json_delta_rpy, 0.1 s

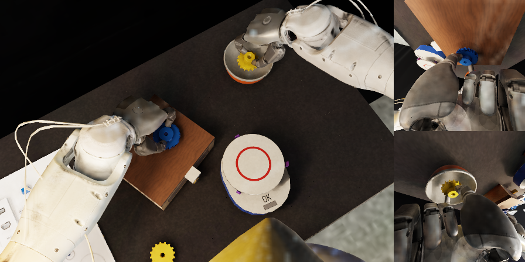R 563 -324 65, 0 13 -99, -100 -8 -1, 24, tips -43 -77 194, -40 -112 198, -22 -78 99, -2 -81 93, 16 -87 81. L 477 -34 118, -12 -16 -98, 77 -64 1, 30, tips -44 77 190, -43 121 197, -20 79 100, 0 81 94, 18 85 83. Camera 222 31 955, 26 -15 -95, -50 -86 0

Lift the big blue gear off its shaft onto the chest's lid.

{"right": {"position": {"x": -0.2, "y": 0.8, "z": -5.3}, "grip": 0.00}, "left": {"grip": 0.00}}
